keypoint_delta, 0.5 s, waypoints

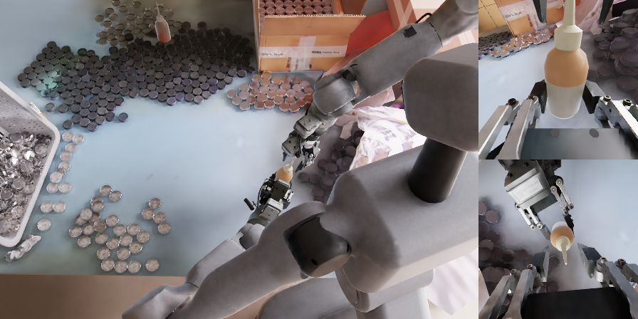R 152 1098 652, -25 97 -7, -69 -13 71, 47. L 135 1178 656, 32 37 87, 89 20 -41, 43. Camera 1243, 0 85 52, 100 0 0

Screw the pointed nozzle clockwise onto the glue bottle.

R515432505503499496497499502 L449500491463487518540505483
